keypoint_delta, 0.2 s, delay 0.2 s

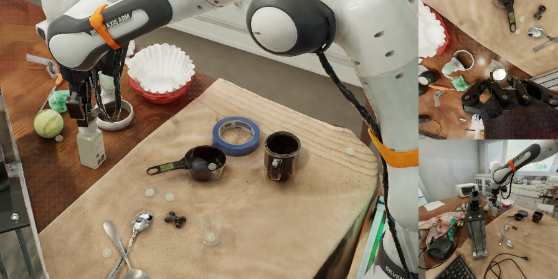R -257 953 1088, 0 100 0, -8 0 -100, 44. Camera 1084, 0 68 73, 100 0 0

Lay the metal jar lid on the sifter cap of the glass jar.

R499517501497500459504500540
